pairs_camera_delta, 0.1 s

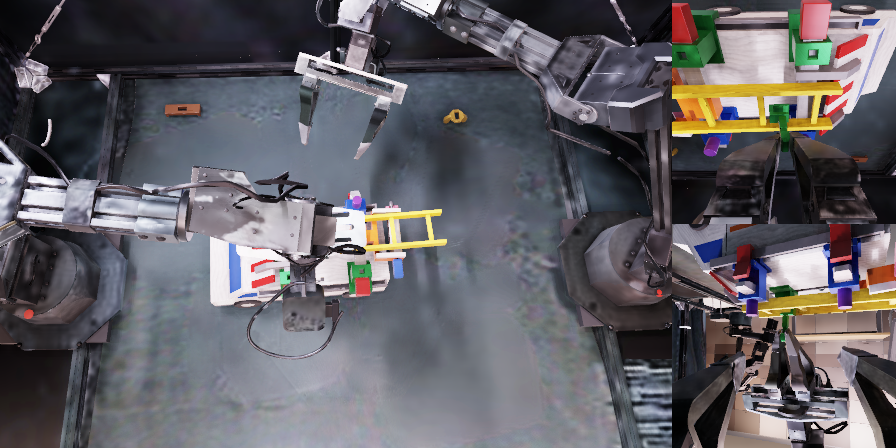R -5 -110 679, -26 91 32, 95 30 -6, 68. L -45 6 667, -7 4 100, -100 7 -7, 6. Camera 822, 1 -34 -94

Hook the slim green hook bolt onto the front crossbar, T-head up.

R: rotation rx=+0.0 ry=+0.1 rz=-0.1 grip=+1 | L: position x=-3 y=+5 z=+6 rotation rx=+0.0 ry=-0.2 rz=+0.3 grip=-6
